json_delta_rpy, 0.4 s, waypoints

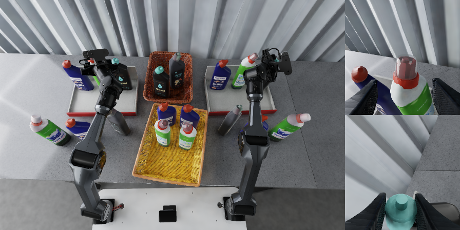R 591 -491 239, 63 -69 -35, -72 -34 -61, 30. L 569 307 275, 79 53 -32, 44 -84 -30, 59. Camera -4 -8 926, 44 -1 -90, -2 -100 1

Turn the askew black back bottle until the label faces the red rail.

{"right": {"position": {"x": 0.3, "y": 1.8, "z": 14.8}, "rotation": {"roll": -1.0, "pitch": -2.0, "yaw": 0.5}, "grip": 0.00}, "left": {"position": {"x": -0.2, "y": 0.2, "z": 0.1}, "rotation": {"roll": 0.0, "pitch": 0.0, "yaw": 0.1}, "grip": 0.58}}
